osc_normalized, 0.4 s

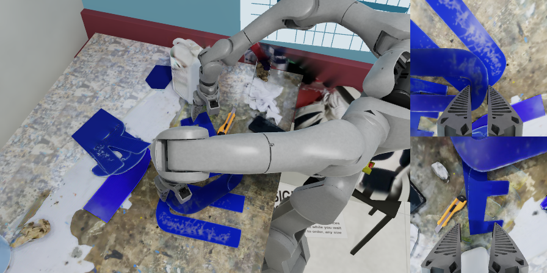R 573 -91 67, 12 -8 -99, 61 80 1, 93. L 460 279 53, 17 -6 -98, 33 94 0, 49. Camera -1 708 1210, 35 -49 -79, -81 -59 1

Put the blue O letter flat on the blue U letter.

[-0.002, -0.003, -0.081, 0.000, 0.000, 0.000, -0.56, -0.008, 0.116, -0.005, -0.013, -0.002, -0.226, 0.37]
